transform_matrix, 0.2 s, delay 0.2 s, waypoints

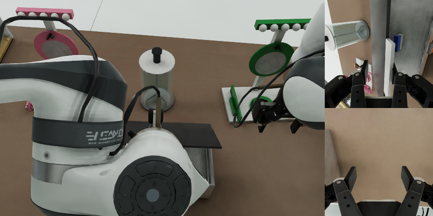R 415 -249 166, 0 0 -100, 5 -100 0, 76. L 328 38 218, 61 7 -79, -79 -4 -61, 40. Camera 36 4 733, 59 4 -81, 9 -100 1
right matrix: 0.999 0.052 -0.003 0.415 0.052 -0.999 -0.003 -0.249 -0.004 0.003 -1.000 0.166; gripper: 0.076
left matrix: 0.075 -0.792 0.606 0.328 -0.997 -0.041 0.069 0.038 -0.030 -0.609 -0.792 0.218; gripper: 0.040

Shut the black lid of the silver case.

right matrix: 0.999 0.053 0.000 0.415 0.053 -0.999 -0.005 -0.249 0.000 0.005 -1.000 0.166; gripper: 0.075
left matrix: 0.053 -0.657 0.752 0.286 -0.999 -0.031 0.043 0.043 -0.005 -0.753 -0.658 0.163
